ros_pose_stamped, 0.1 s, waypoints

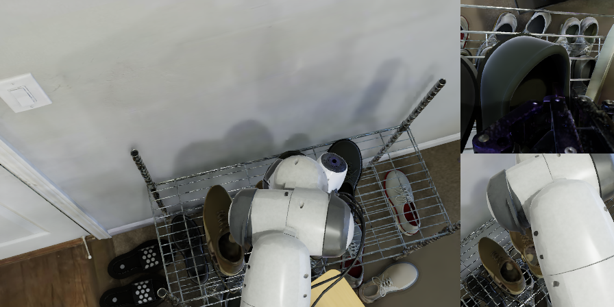R 292 -395 -228, -14 22 -96, 30 94 17, 8. Camera 132 -27 1256, 30 -19 -93, -54 -84 0
pose: {position: {x: 0.2923, y: -0.3953, z: -0.2284}, orientation: {x: -0.144, y: -0.981, z: -0.100, w: 0.088}}
gripper: {position: 0.0079}

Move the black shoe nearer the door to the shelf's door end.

pose: {position: {x: 0.2839, y: -0.3898, z: -0.2083}, orientation: {x: -0.143, y: -0.981, z: -0.097, w: 0.089}}
gripper: {position: 0.0004}
